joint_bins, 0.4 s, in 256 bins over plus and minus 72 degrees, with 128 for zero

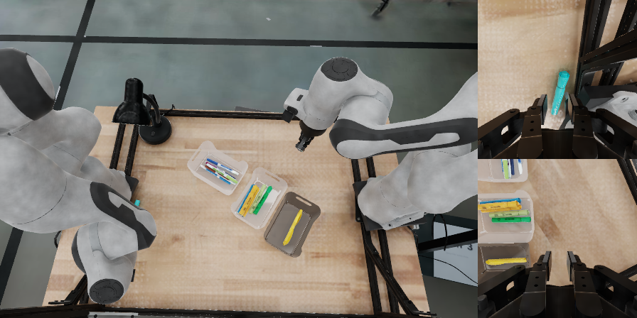R joints -35 -35 5 -166 4 130 -38, 119 -170 251, 0 0 -100, 85 -52 0, 21. L joints -2 2 -40 -170 10 136 -18, -128 375 70, 54 21 -81, 2 96 26, 28. Camera -305 37 1043, 42 -1 -91, 2 -100 2

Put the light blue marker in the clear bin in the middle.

128 128 128 128 128 128 128 64 128 128 128 128 128 128 128 83
